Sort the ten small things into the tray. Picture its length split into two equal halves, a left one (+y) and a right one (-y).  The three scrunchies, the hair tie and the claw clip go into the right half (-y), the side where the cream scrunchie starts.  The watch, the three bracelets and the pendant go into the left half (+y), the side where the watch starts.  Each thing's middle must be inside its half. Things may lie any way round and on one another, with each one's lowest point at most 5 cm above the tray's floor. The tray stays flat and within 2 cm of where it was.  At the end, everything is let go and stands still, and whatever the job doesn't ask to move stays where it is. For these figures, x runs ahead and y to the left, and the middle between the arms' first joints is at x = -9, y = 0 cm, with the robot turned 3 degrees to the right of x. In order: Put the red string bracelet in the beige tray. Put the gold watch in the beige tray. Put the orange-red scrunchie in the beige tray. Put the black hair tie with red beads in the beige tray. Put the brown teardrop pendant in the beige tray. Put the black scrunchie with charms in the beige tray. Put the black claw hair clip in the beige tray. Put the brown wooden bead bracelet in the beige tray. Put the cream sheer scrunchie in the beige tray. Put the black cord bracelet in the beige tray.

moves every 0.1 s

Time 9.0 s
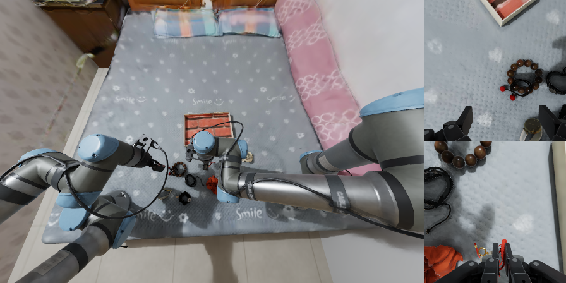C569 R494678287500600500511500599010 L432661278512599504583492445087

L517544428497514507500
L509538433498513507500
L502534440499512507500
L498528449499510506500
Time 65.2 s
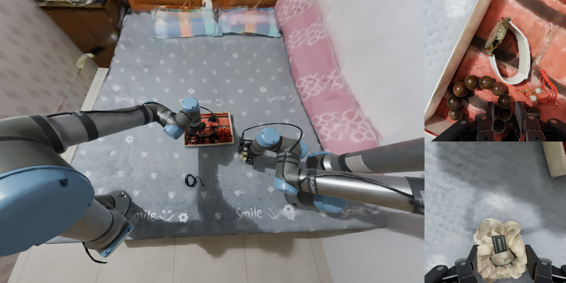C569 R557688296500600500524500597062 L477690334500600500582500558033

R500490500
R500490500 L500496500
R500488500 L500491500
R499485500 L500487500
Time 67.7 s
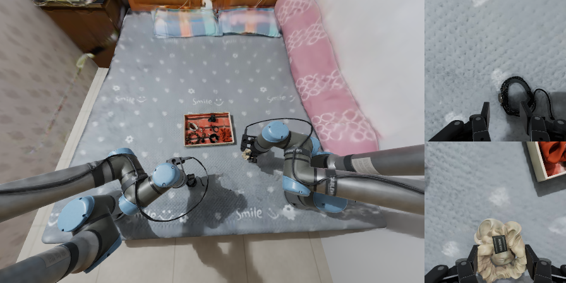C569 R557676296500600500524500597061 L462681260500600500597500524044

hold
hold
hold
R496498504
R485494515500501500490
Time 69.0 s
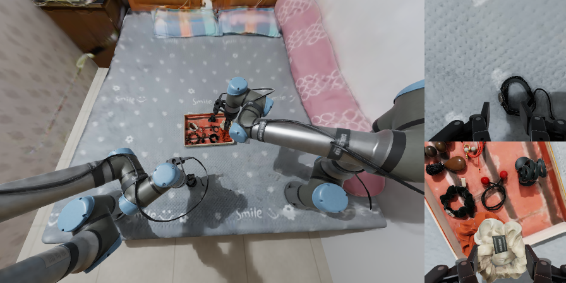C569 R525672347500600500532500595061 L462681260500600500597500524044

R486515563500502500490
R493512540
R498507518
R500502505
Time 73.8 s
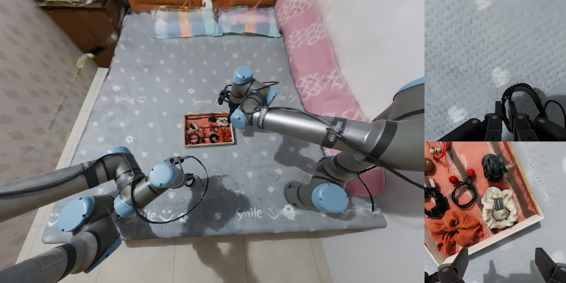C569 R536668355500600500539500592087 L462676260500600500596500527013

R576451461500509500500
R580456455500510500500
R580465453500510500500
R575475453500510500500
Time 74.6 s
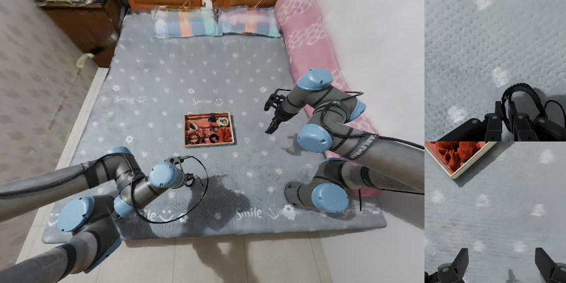C569 R581649327500600500557500582087 L462676260500600500596500527013

R504501498
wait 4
L503499507
L512495524500503500490
L524491551500506500490
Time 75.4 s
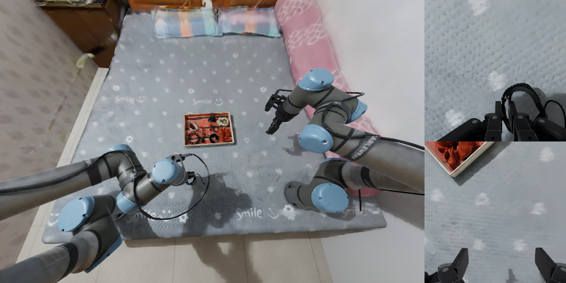C569 R581649327500600500557500582087 L465675265500600500597500525013

L532488577500509500490
L534489599500511500490
L530491616500512500490
L523495628500513500490
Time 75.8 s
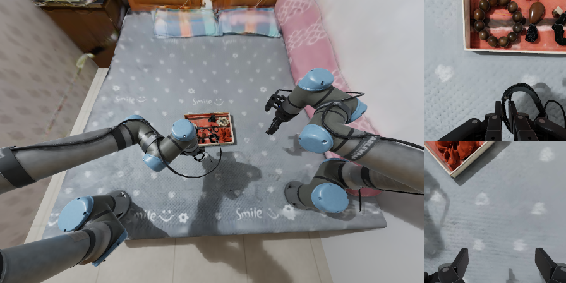C569 R581649327500600500557500582087 L477672301500600500599500511013

L512500633500513500490
L501506630500514500490
L491510620500512500490
L485512603500511500490
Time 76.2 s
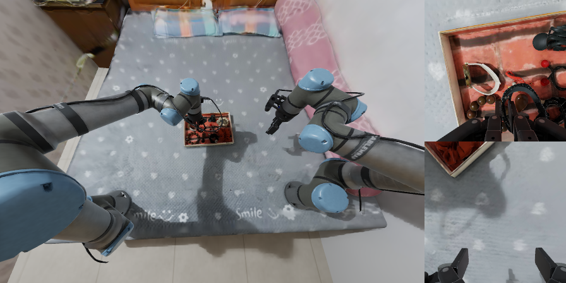C569 R581649327500600500557500582087 L477674347500600500600500495013

L483511579500508500490
L487508549500505501490
L493503522
L498500506
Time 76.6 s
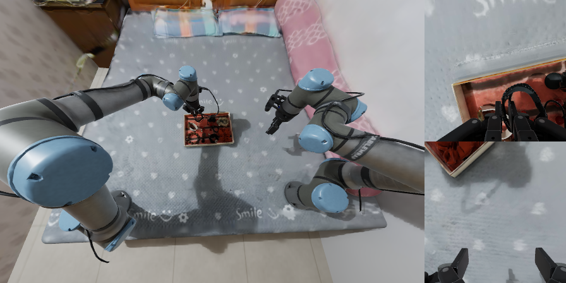C569 R581649327500600500557500582087 L473676364499600500599500489013

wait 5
L500506500
L500512500500499500490
L500517499
L499518499
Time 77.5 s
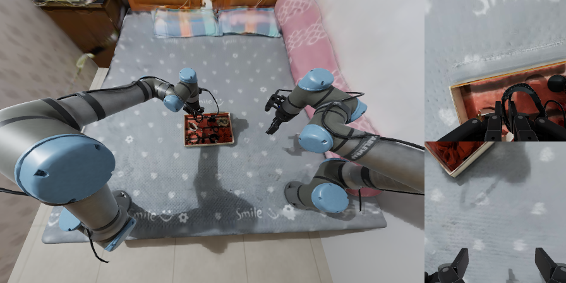C569 R581649327500600500557500582087 L473680364500600500599500490013

L499518499
L500518499
L500515499
L500513499
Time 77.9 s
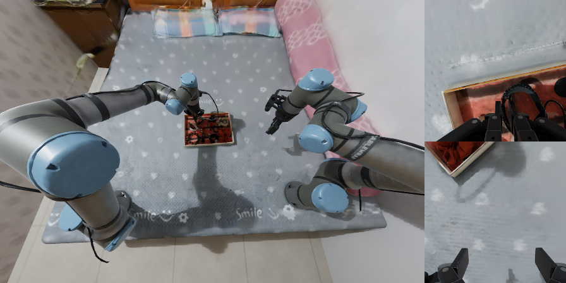C569 R581649327500600500557500582087 L473685364500600500599500490013

L500511499
L500511499
L500511499
L500511499
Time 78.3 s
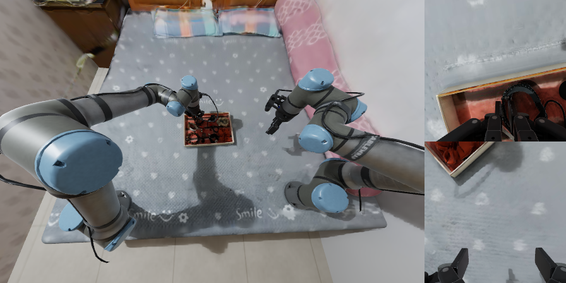C569 R581649327500600500557500582087 L473689364500600500599500490013

L500507499500499500514
L500503499500499500514
L500501499500499500514
L500501499500500500508
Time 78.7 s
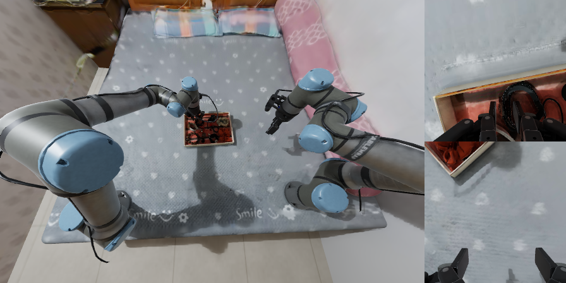C569 R581649327500600500557500582087 L473690364500600500600500491026

L500495499
L500490499
L500485500
L501483501
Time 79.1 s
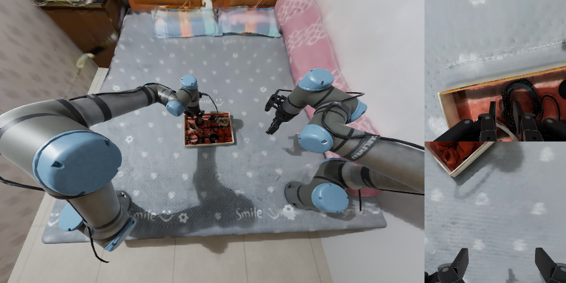C569 R581649327500600500557500582087 L472687364499600500600501491026

L501483500
L500483500
L500483500500500499540
L501483500500500499540
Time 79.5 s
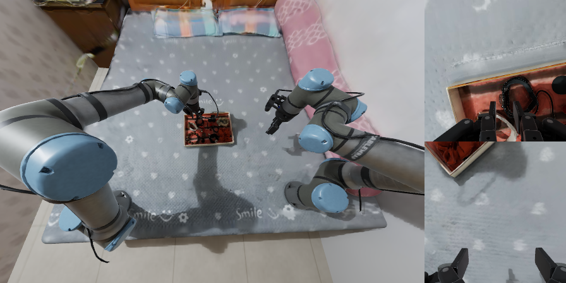C569 R581649327500600500557500582087 L472682364500600500600500491033

L501489500500500499540
L501494500500500500540
L501498500500500500536
L501498500500500500524
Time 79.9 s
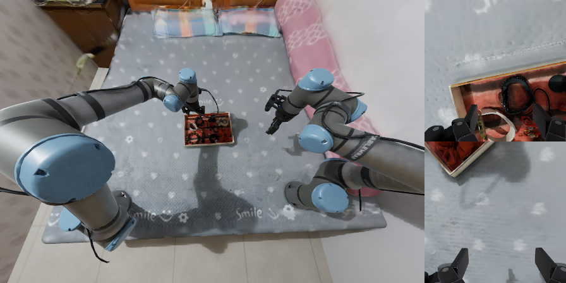C569 R581649327500600500557500582087 L472680364500600499600500491081

L500499500500500500512
hold
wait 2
L495495499
L480484495501502500500
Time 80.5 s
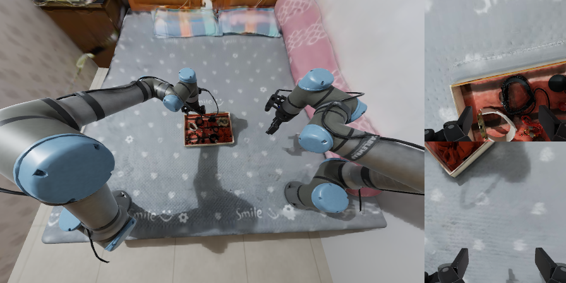C569 R581649327500600500557500582087 L471678364500600500600500490087

L457468488501504500500
L436455478500506500500
L421448467500507500500
L414448455500509500500
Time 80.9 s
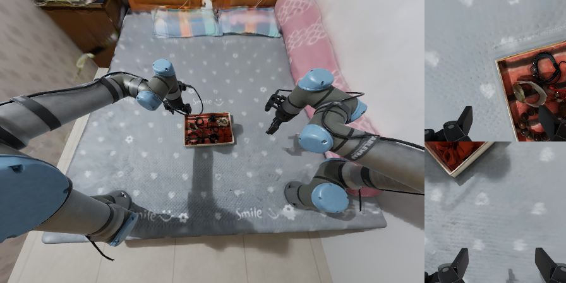C569 R581649327500600500557500582087 L448663355500600500598500483087

L412454444500509500500
L416463436500509500500
L425474432500509500500
L437484433500509500500
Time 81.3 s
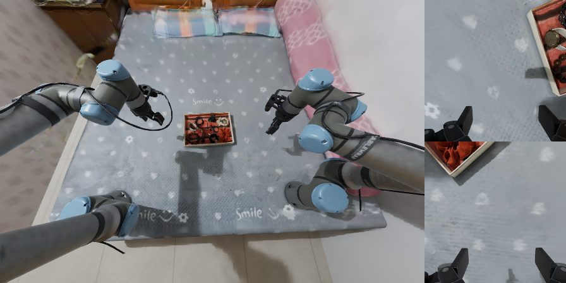C569 R581649327500600500557500582087 L419650332500600500596500471087

L451493441500507500500
L465499453500505500500
L480501470500503500500
L491501486
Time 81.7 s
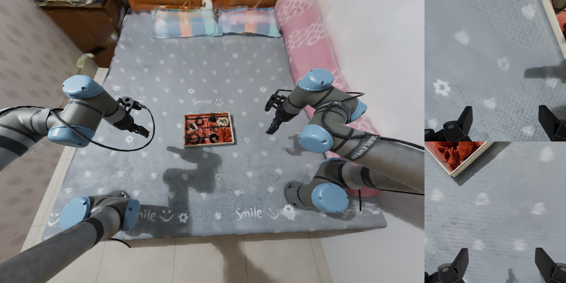C569 R581649327500600500557500582087 L407648316500600500594500465087

L498501496
hold
hold
hold
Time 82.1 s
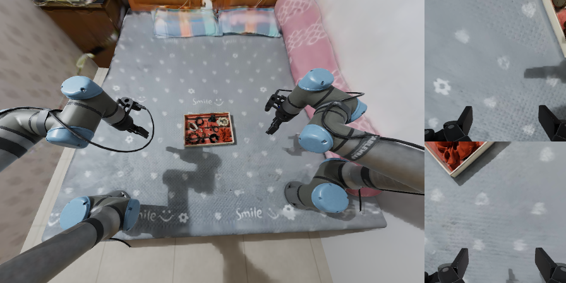C569 R581649327500600500557500582087 L407649316500600500594500465087

hold
hold
hold
hold
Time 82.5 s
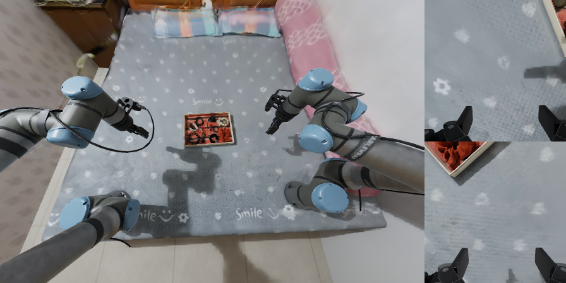C569 R581649327500600500557500582087 L407649316500600500594500465087

hold
hold
hold
hold
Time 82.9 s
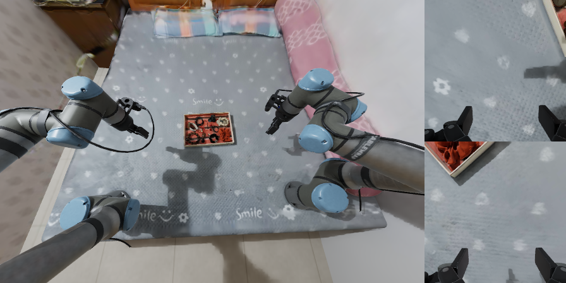C569 R581649327500600500557500582087 L407649316500600500594500465087

done
